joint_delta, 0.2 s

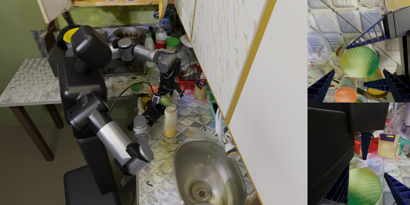R joints -36 -59 66 -123 50 33 13, 432 -31 102, 77 63 -9, 63 -78 0, 103. L joints -108 19 -77 -48 98 91 104, 436 -29 115, 0 0 -100, -93 -36 -1, 102. Camera 14 -867 986, 27 67 -69, 92 -38 -1

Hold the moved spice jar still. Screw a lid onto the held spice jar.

R500500500500500500500501 L515545504456504486457501
